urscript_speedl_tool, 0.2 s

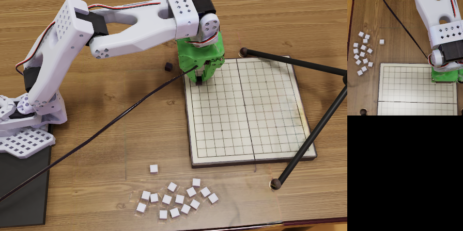R 51 493 324, 5 100 2, -100 5 -7, 9. Camera 526, 0 89 46, 100 0 0

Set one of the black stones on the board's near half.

speedl(in_tool([-0.003, 0.000, 0.001, 0.00, 0.00, 0.00]), a=5)
rq_move(255)
